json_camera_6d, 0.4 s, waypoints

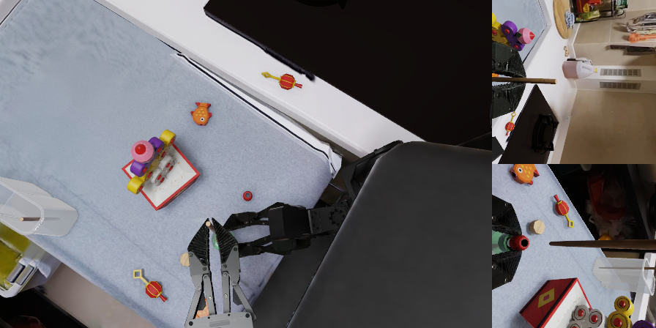R -38 142 830, -82 22 54, -11 -97 22, 19. L -48 87 593, -13 -91 39, 99 -13 3, 5. Camera 926, 0 -22 -97
{"right": {"position": [-0.038, 0.142, 0.830], "rotation": [-0.567, -0.122, -0.815, -0.111, -0.969, 0.223], "gripper": 0.019}, "left": {"position": [-0.048, 0.087, 0.593], "rotation": [-0.021, -0.387, -0.922, 0.991, -0.127, 0.031], "gripper": 0.005}}

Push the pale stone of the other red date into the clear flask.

{"right": {"position": [-0.038, 0.142, 0.831], "rotation": [-0.567, -0.121, -0.815, -0.112, -0.969, 0.222], "gripper": 0.032}, "left": {"position": [-0.048, 0.087, 0.590], "rotation": [-0.022, -0.389, -0.921, 0.991, -0.129, 0.030], "gripper": 0.000}}
